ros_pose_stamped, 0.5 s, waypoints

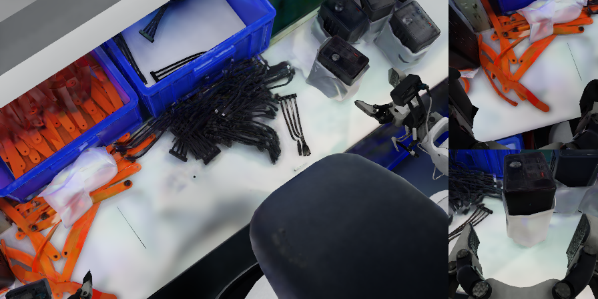R 328 -460 137, 97 12 -20, 12 -99 0, 108. L 360 354 217, 80 -20 -57, -25 -97 -2, 120. Camera 132 112 1298, 23 -17 -96, -59 -81 0
right_pose: {position: {x: 0.3284, y: -0.4603, z: 0.1368}, orientation: {x: -0.772, y: -0.047, z: -0.632, w: 0.039}}
right_gripper: {position: 0.1081}
left_pose: {position: {x: 0.3597, y: 0.3539, z: 0.2172}, orientation: {x: 0.878, y: -0.116, z: 0.462, w: 0.052}}
left_gripper: {position: 0.1202}

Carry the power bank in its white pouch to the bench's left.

right_pose: {position: {x: 0.3771, y: -0.4627, z: 0.0900}, orientation: {x: -0.721, y: -0.086, z: -0.682, w: 0.083}}
right_gripper: {position: 0.1082}
